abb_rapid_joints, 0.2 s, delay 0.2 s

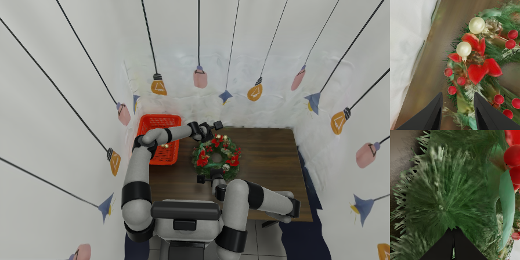R joints -17 60 -78 -129 -31 56 2, 328 -120 44, 67 11 -73, 73 4 68, 0. L joints -73 5 -91 -64 64 30 -7, 514 -84 142, 33 -37 -87, -91 -37 -19, 33. Camera -106 -37 1244, 51 3 -86, 4 -100 -1
T_ROB_R: MoveAbsJ [-17.4,60.2,-77.8,-128.6,-30.7,56.2,1.9], vmax, fine, tool0;
T_ROB_R: g_MoveTo 0.0;
T_ROB_L: MoveAbsJ [-72.9,4.5,-90.7,-64.5,63.6,30.1,-7.2], vmax, fine, tool0;
T_ROB_L: g_MoveTo 33.5;

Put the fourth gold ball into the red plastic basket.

T_ROB_R: MoveAbsJ [-16.6,60.4,-78.1,-128.0,-30.3,55.9,1.5], vmax, fine, tool0;
T_ROB_L: MoveAbsJ [-69.4,0.4,-88.2,-61.6,66.0,31.1,-1.9], vmax, fine, tool0;
T_ROB_L: g_MoveTo 34.0;
